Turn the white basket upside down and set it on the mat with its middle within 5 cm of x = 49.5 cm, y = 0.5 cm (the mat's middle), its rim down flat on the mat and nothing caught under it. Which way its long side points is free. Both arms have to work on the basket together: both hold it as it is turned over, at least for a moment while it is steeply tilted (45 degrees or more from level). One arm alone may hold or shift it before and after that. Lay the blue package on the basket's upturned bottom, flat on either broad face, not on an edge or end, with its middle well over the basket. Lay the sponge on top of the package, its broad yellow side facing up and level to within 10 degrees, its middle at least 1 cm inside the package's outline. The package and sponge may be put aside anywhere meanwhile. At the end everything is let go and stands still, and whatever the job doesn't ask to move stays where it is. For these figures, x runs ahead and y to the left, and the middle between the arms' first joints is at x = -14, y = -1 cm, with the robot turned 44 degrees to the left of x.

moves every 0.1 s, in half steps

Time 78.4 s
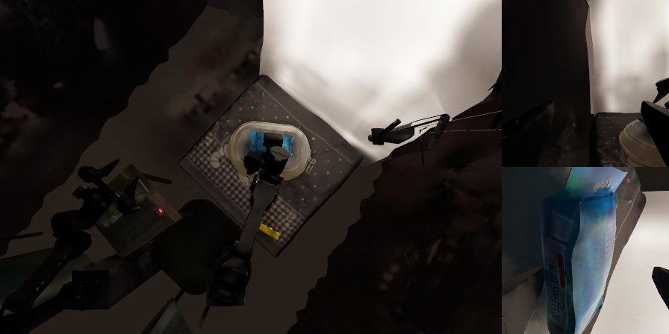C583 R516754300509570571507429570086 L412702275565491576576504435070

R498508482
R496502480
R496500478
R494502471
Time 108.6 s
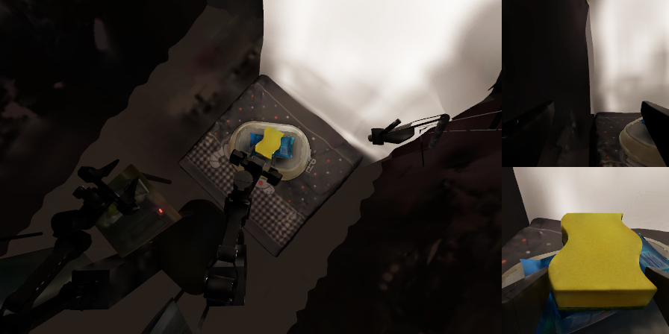C583 R511752298545535582588500452073 L412702275565491576576504435070

R503502500500500500513
R500500500500500500513
R499500501500498500505
hold
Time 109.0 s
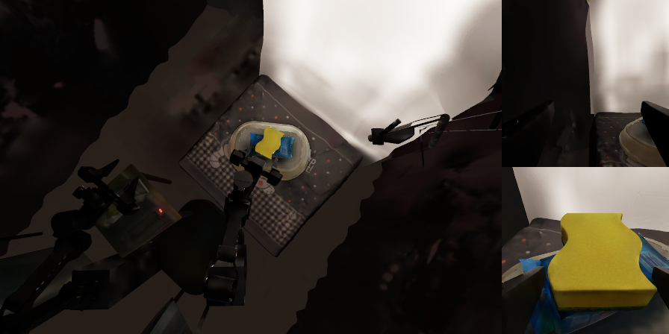C583 R511752298545535582588500452085 L412702275565491576576504435070

hold
hold
hold
R494490495
R492480488
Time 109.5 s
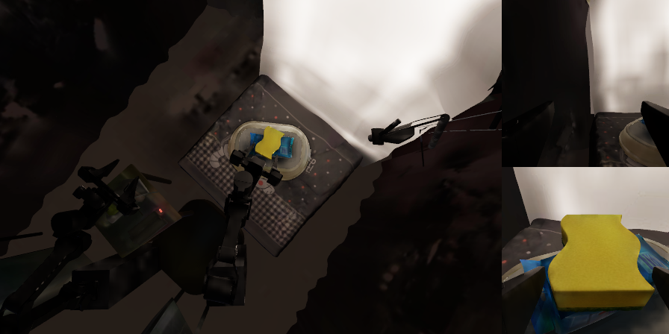C583 R510751298545535582588500452085 L412702275565491576576504435070

R493476483
R493476483
R492478482
R492480485
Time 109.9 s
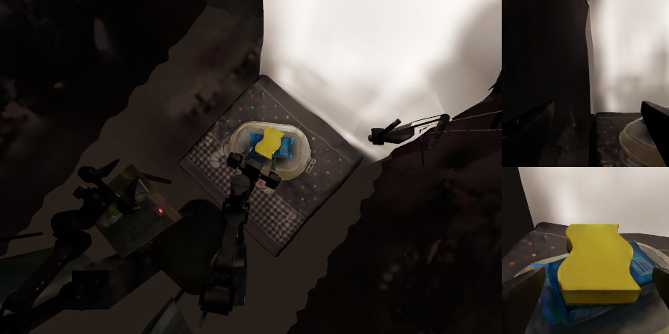C583 R509746295544535583588500453085 L412702275565491576576504435070

R493484483
R492484479
R490484478
R489482479
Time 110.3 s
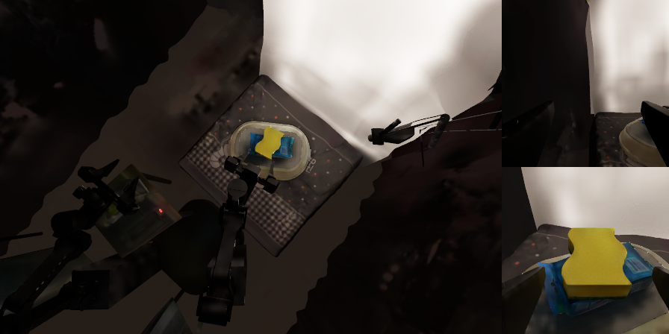C583 R507742291544535583588499453085 L412702275565491576576504435070

R489482479
R493486483
R492488482
R490486481
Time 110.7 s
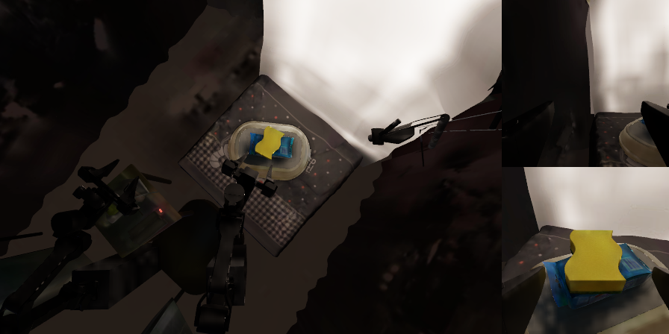C583 R505739288544535583588499453085 L412702275565491576576504435070

R489484479
R490482478
R490482478
R493486483
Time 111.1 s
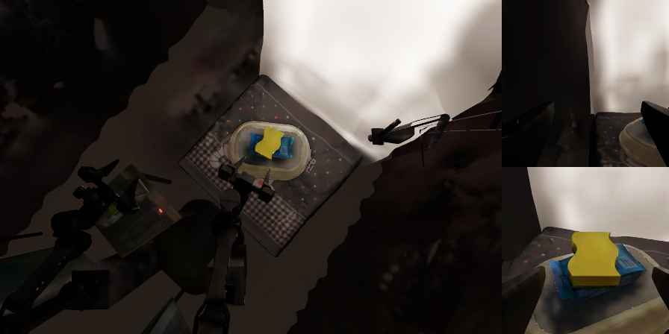C583 R502735284544534583588499453085 L412702275565491576576504435070

R498494493
hold
hold
hold
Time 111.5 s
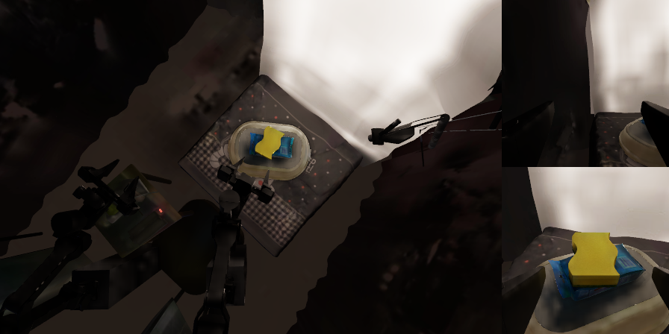C583 R502734283544535583588499453085 L412702275565491576576504435070

hold
hold
hold
hold
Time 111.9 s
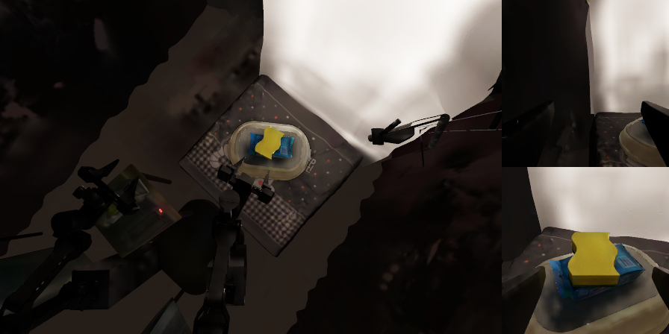C583 R502735283545535583588499453085 L412702275565491576576504435070

hold
hold
hold
hold
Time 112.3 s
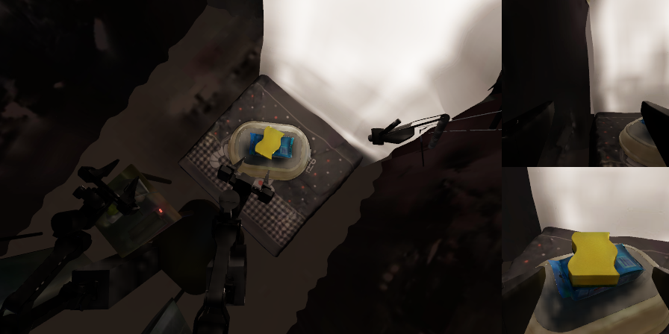C583 R502735283545535583588499453085 L412702275565491576576504435070

hold
hold
hold
hold
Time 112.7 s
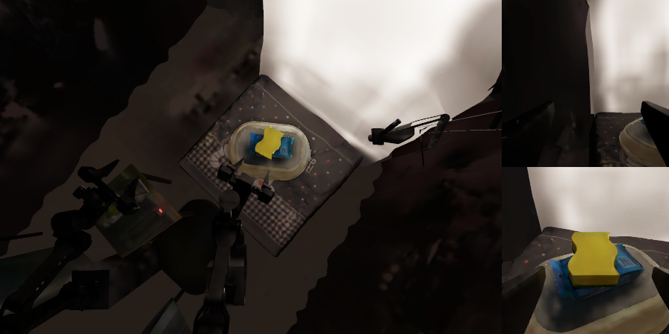C583 R502735283545535583588499453085 L412702275565491576576504435070

done
